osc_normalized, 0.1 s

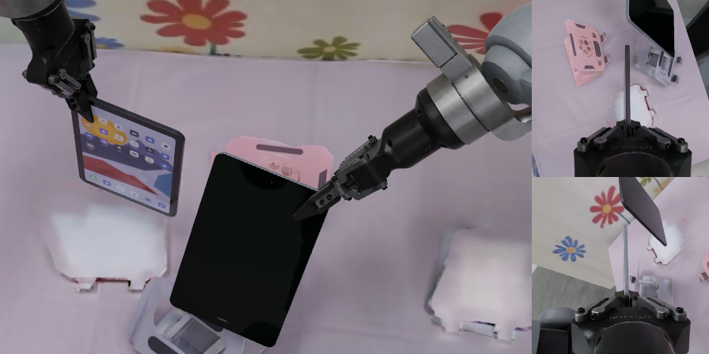R 414 -26 252, -39 73 -56, 68 -19 -71, 6. L 510 220 267, -17 -15 -97, -95 27 12, 6. Camera 95 -13 1017, 42 3 -90, 8 -100 0

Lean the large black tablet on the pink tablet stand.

[0.087, -0.054, -0.002, -0.095, -0.122, 0.057, 1.00, -0.103, -0.056, 0.053, -0.016, 0.020, -0.012, 1.00]
